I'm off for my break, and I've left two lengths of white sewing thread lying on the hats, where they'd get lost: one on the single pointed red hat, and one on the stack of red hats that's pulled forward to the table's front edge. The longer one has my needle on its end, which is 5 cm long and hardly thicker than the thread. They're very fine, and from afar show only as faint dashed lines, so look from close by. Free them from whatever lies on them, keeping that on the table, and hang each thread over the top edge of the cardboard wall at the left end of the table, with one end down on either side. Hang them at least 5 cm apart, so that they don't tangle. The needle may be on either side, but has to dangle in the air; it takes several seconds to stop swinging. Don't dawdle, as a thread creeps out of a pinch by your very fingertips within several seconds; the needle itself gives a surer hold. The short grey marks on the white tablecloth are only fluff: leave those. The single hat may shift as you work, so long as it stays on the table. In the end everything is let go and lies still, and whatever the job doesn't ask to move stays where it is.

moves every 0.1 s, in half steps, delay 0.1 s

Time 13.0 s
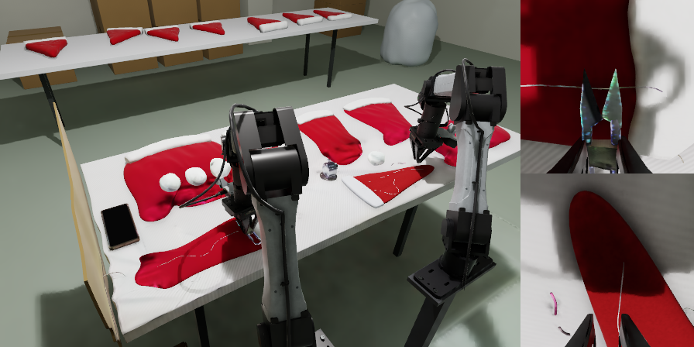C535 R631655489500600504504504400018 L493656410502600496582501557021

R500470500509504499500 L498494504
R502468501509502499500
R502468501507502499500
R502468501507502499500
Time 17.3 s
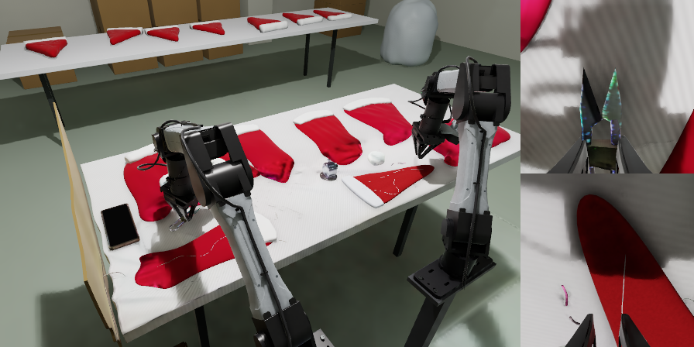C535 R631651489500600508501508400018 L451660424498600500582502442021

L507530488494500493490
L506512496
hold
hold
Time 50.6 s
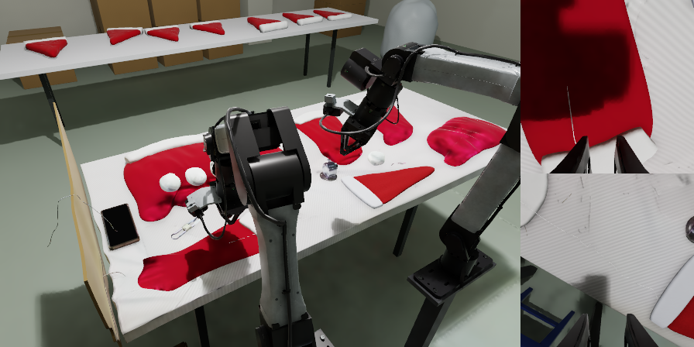C535 R553612432469594516550501587024 L482650410496599512460488591018

L514514487493500497500
L507510490
L503508493
L502504494
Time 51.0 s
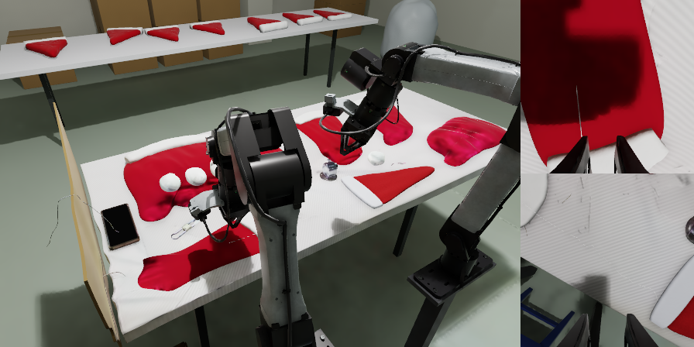C535 R553612432469593517550501587024 L484651409497599510460490591018

L502502496
hold
hold
hold
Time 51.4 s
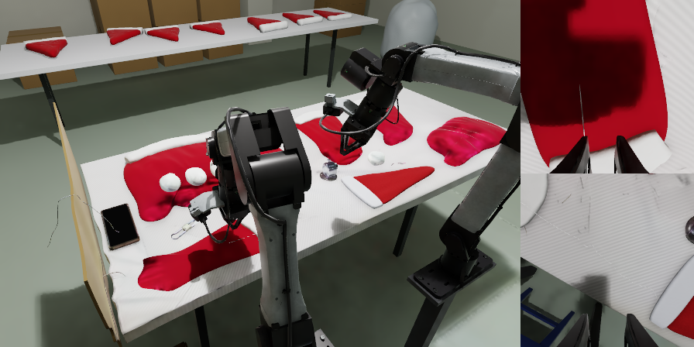C535 R553612432469594517550501587024 L484652408497600509459491591018

hold
hold
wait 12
L503510497496500498500
L506520492493500497500
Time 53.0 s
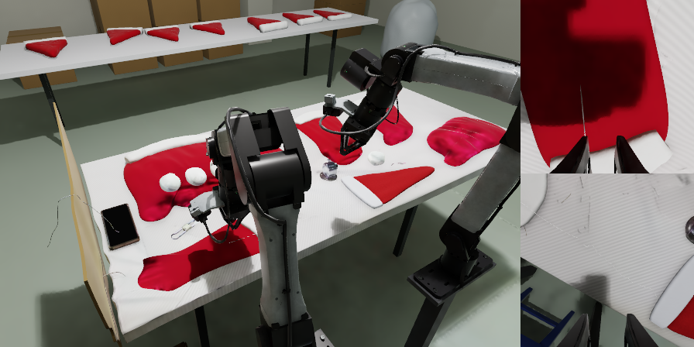C535 R553612432469594517550501587024 L484652408497600509459491591018

L510534487487500494500
L511542485485502496500
L509538489488502497500
L505530493493500497500
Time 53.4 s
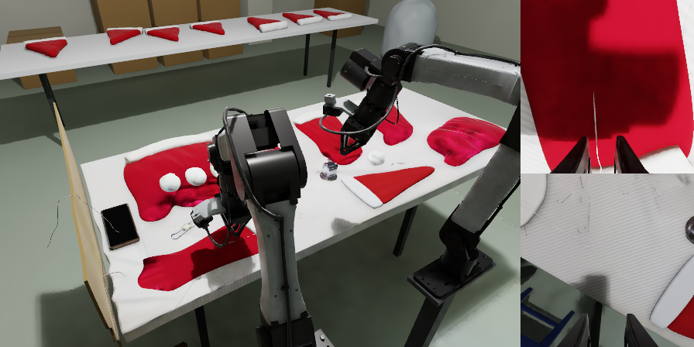C535 R553612432469594517550501587024 L485657406500600501460499592018

L499524502
L498524506
L496522505
L496520505
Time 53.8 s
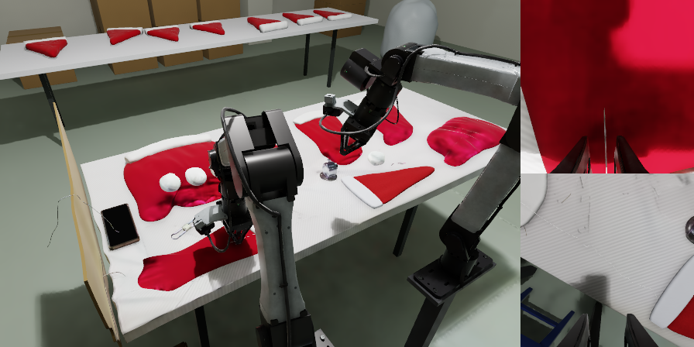C535 R553612432469594517550501587024 L486662405502600498460503592018

L496514505
L497514503
L497514501
L497514501
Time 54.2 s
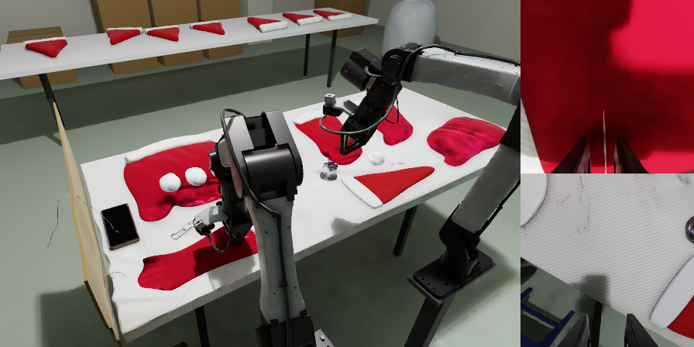C535 R553612432469594517550501587024 L486662405501600498460502592018

L497512501500500500482
L497512501500500500482
L501512494
L499512491
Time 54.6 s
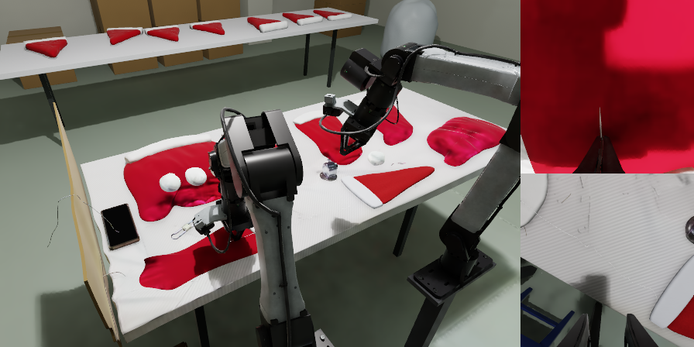C535 R553612432469594517550501587024 L486662407501600501460500592001

L499510491
L501508492
L501498494497500501500
L499488493
L496460498500500504500
L495434502501500507500
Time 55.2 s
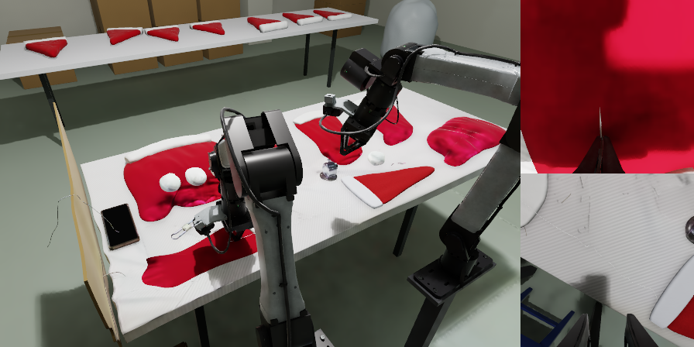C535 R553612432469594517550501587024 L486663406501600500460501592001

L481410503508502512500
L465384520521502518500
L438358508527504524500
L417344491528504527500
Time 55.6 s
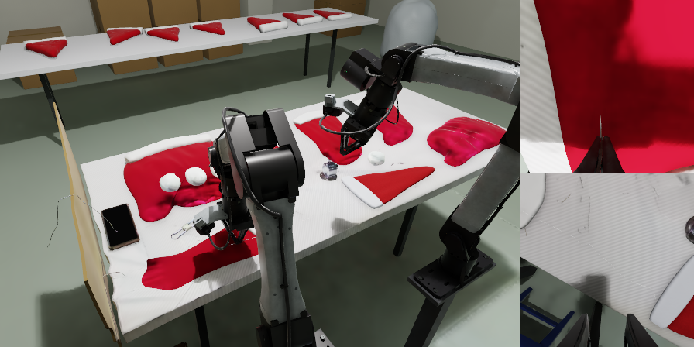C535 R553612432469594517550501587024 L487657401502600492461508592001

L398340469527504529500
L391338460527508529500
L391338454526510531500
L392338452525512533500
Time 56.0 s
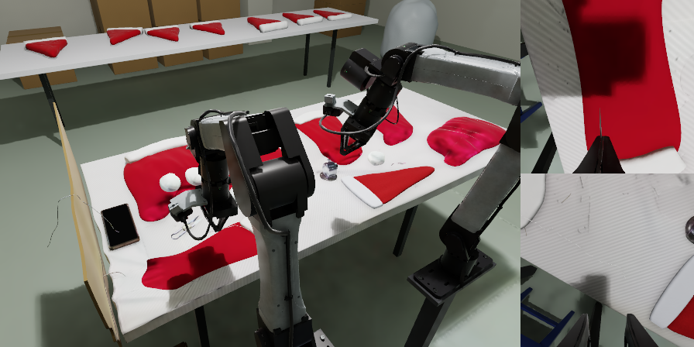C535 R553612432469594517550501587024 L474639392495600499459500591001

L393342445523512534500
L391344440523514534500
L389348435520514535500
L390352431518514534500
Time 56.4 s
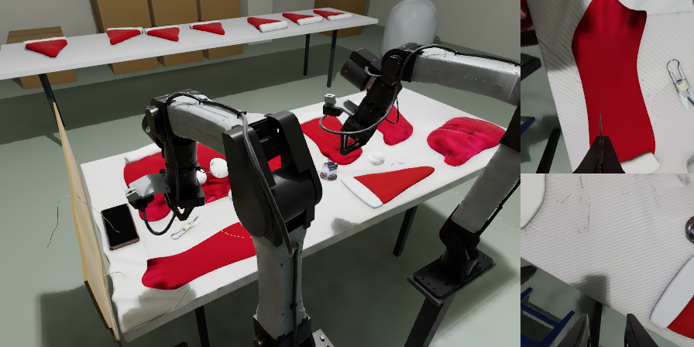C535 R553612432469594517550501587024 L458621382487599506460490591001

L401364436516516533500
L410374442517516531500
L428396454514516528500
L440412463512514523500
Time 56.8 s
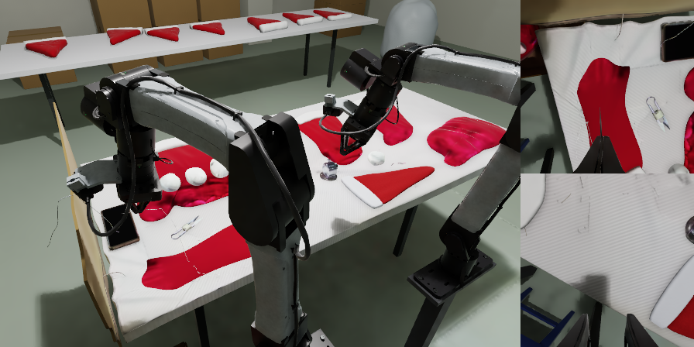C535 R553612432469594517550501587024 L442606371477597511463481591001

L460432476508514517500
L470440483506512516500
L484446491506508516500
L491450496506506516500
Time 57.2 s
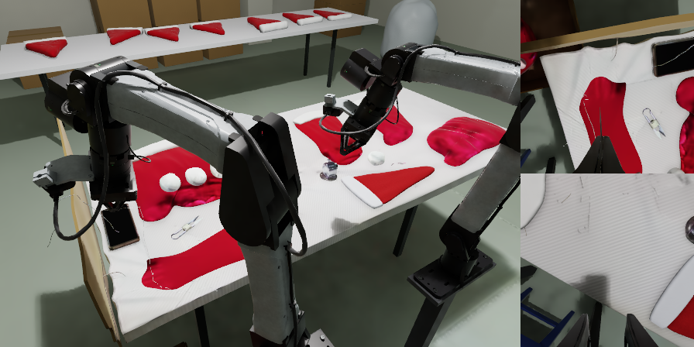C535 R553612432469594517550501587024 L435602366475596513467479592001

L494452498507504514500
L494452498507502514500
L493454495507502514500
L493454495507502514500
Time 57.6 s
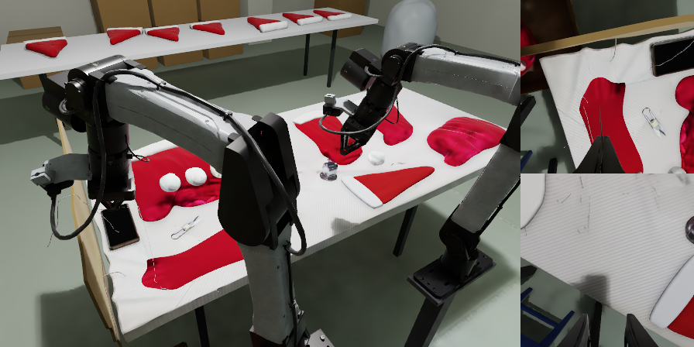C535 R553612432469594517550501587024 L435601367475596514468478592001

L497462497505502513500
L502470496505502509500
L503478497504500506500
L503482497502500505500
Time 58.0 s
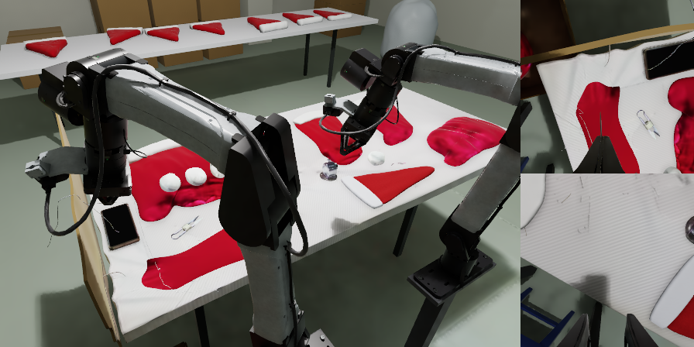C535 R553612432469594517550501587024 L434597366471594516470475592001

L503490497
hold
hold
hold
